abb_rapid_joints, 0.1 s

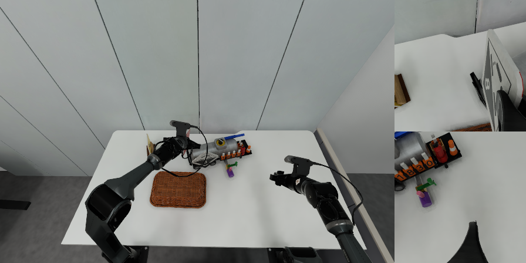R joints 0 55 -42 -4 43 12, 262 -308 269, 61 3 -79, -14 -98 -14, 60. L joints -33 102 -81 31 35 -41, 447 100 263, 66 -9 -74, -19 -98 -5, 4. Camera -60 24 955, 63 2 -77, 1 -100 -2
T_ROB_R: MoveAbsJ [-0.1,55.3,-42.0,-3.8,42.7,11.8], vmax, fine, tool0;
T_ROB_R: g_MoveTo 59.7;
T_ROB_L: MoveAbsJ [-33.0,102.4,-81.1,30.7,34.7,-41.0], vmax, fine, tool0;
T_ROB_L: g_MoveTo 4.5;

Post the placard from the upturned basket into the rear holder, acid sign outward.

T_ROB_R: MoveAbsJ [-2.9,53.4,-37.3,-7.9,39.3,4.7], vmax, fine, tool0;
T_ROB_R: g_MoveTo 59.6;
T_ROB_L: MoveAbsJ [-33.4,108.1,-90.8,28.1,48.5,-51.9], vmax, fine, tool0;
T_ROB_L: g_MoveTo 0.0;
